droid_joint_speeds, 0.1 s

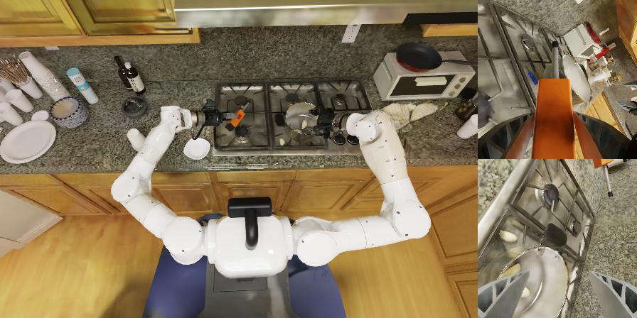R joints 43 -9 -25 -96 21 -21 58, 511 -270 240, 57 53 -63, 55 33 77, 62. L joints 11 -38 -19 -81 -130 53 -3, 558 48 206, 32 -87 -37, -42 -48 77, 35. Camera -160 18 1092, 49 1 -87, 0 -100 -2

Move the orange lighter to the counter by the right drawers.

[-0.13, 0.15, -0.03, -0.47, 0.03, -0.38, -0.59, 0.28, 0.50, 0.68, -0.01, -0.59, -0.67, -0.13, -0.54, 0.75]
